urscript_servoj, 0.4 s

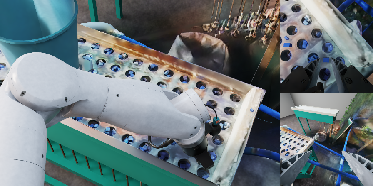R joints -62 -27 71 -104 73 53 -8, 554 -292 240, 78 22 -59, 29 -96 2, 82. L joints -5 -67 34 -86 -117 40 16, 462 27 15, 20 -20 -96, -69 -72 1, 26. Camera 3 2 865, 57 23 -79, 36 -93 -2
servoj([-1.0761, -0.4689, 1.2464, -1.8164, 1.2735, 0.9193, -0.1338]) # right
rq_move(2) # right
servoj([-0.0826, -1.1630, 0.5932, -1.5049, -2.0403, 0.6916, 0.2849]) # left
rq_move(174) # left

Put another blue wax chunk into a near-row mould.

servoj([-0.0976, -1.1752, 0.6083, -1.5005, -2.0513, 0.6896, 0.2740]) # left
rq_move(230) # left
